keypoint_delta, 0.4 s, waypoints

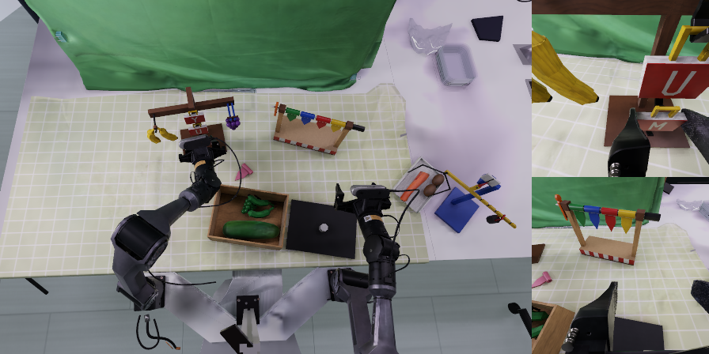R 305 851 244, -2 56 83, 100 -1 3, 96. L -154 951 423, -18 50 85, 98 0 21, 55. Camera 1045, 5 95 30, 100 -6 0

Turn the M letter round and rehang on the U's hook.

R500500499495500500504500501 L496499509493502497513502503
